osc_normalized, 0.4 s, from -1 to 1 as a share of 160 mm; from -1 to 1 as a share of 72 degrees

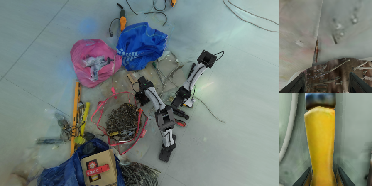R 34 -40 14, -13 -2 -99, 2 100 -3, 30. L 313 94 58, 19 31 -93, -85 53 0, 54. Camera 195 372 1281, 11 -27 -96, -92 -39 0

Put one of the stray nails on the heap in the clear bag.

[-0.001, 0.000, -0.002, -0.001, 0.002, 0.001, 1.00, 0.009, 0.019, -0.065, 0.024, -0.009, 0.010, -0.08]
